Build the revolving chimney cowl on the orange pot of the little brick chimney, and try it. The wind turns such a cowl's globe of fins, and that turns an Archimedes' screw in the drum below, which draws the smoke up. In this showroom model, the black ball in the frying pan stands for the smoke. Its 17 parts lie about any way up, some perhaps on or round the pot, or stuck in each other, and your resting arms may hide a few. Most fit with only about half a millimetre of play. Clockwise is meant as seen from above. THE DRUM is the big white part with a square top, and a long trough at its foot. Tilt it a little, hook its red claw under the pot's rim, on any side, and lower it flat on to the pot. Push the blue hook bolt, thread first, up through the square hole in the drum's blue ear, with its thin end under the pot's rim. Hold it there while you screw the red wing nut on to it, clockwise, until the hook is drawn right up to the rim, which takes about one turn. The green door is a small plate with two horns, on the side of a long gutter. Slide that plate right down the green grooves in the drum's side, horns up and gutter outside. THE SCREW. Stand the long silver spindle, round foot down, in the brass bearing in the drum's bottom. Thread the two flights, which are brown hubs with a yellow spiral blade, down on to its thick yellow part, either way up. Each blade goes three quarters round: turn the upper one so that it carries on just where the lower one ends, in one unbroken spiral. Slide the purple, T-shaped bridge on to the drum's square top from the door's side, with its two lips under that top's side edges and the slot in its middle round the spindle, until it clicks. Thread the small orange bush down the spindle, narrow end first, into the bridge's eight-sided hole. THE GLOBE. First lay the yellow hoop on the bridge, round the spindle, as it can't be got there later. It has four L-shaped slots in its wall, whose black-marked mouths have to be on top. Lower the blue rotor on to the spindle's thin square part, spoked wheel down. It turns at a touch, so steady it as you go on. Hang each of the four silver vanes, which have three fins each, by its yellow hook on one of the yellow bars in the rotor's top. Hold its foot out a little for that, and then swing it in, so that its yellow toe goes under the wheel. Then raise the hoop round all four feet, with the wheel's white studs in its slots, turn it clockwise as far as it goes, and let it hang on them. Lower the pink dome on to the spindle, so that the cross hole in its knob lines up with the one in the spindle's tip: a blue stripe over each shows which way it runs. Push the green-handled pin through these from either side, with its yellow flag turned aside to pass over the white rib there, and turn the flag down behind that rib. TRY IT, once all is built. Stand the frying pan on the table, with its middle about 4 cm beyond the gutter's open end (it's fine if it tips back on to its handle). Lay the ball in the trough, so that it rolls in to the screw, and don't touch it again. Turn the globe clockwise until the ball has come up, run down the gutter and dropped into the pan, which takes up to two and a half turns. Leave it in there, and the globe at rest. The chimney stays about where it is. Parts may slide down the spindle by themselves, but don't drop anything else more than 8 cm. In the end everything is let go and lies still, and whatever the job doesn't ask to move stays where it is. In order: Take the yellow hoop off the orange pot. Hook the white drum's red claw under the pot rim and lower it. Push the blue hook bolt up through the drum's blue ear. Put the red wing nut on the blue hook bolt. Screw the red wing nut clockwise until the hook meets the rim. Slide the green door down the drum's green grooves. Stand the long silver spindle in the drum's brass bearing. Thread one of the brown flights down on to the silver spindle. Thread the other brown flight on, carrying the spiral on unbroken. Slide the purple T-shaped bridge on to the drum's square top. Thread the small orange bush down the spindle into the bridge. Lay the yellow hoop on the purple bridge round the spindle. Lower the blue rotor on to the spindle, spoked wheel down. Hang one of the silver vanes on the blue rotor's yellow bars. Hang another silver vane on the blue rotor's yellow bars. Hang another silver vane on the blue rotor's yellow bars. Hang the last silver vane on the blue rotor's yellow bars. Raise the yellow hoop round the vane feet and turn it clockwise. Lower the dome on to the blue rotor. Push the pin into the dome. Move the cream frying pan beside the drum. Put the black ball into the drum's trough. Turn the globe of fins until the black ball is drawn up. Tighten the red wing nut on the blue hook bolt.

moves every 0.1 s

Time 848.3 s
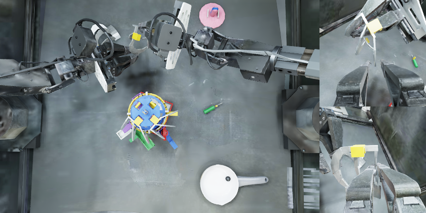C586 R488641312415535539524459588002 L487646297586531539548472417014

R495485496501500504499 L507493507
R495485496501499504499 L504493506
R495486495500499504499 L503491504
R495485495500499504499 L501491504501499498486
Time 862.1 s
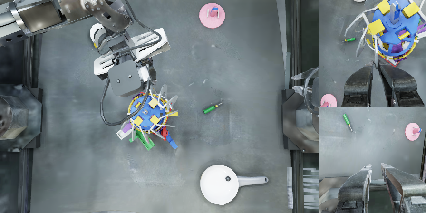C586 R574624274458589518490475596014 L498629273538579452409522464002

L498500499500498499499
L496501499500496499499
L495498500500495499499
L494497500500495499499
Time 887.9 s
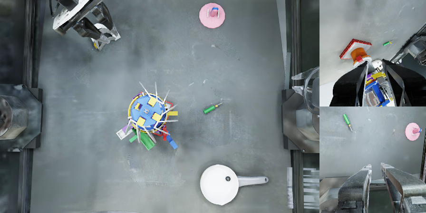C586 R574624274458589518490475596014 L472641305558576470578459547020

L483510512484471506500
L483511512484470506500
L483511512484470506500
L482511511484471506500
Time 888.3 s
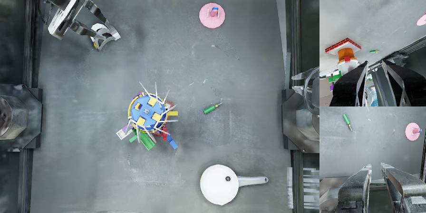C586 R574624274458589518490475596014 L468644309562575475561475575020

L482512511484471506500
L481512511483471505500
L481513510483471505500
L480513510483470505500
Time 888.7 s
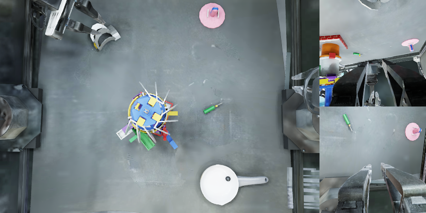C586 R574624274458589518490475596014 L463648314565574483527498596020

L479513508483471505500
L479513508482471504500
L478514507482470504500
L478514507482470503500
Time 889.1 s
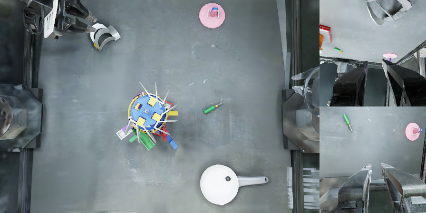C586 R574624274458589518490475596014 L457652317567574490492520598020

L478515506482471503500
L477515505482471503500
L478516503482471503500
L478516503482471502500
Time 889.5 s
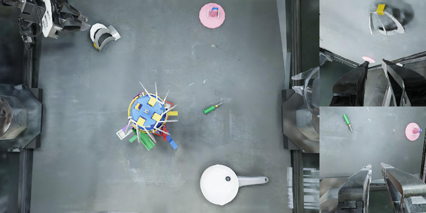C586 R574624274458589518490475596014 L451656320567574498459539583020

L481518502483474502500
L484519501485477501500
L491521498487482501500
L496522496489486502500
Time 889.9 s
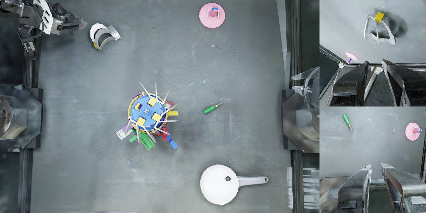C586 R574624274458589518490475596014 L448659322567574504442549565020

L500523496492491502500
L504522495494495502500
L504517493496498501500
L501512492497499501500
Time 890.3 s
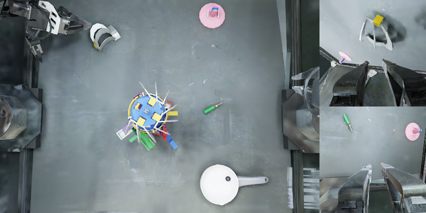C586 R574624274458589518490475596014 L449664323567574506437552558020

L498509492497499501500
L497509492497500502500
L497508492497500502500
L497508493497500502500
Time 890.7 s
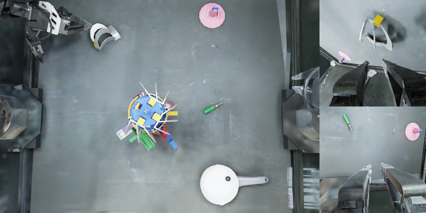C586 R574624274458589518490475596014 L449664323567574506437552557020

L498508493497500502500
L498508493497500502500
L498507493497500501500
L497508492497500501500
L498507493497500501500
L497508493497500502500
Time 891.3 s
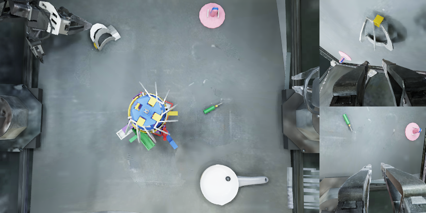C586 R574624274458589519490475596014 L449664323567574506437552558020

L497508493497500502500
L497508493497500502500
L497508492496500502500
L497507493496500502500
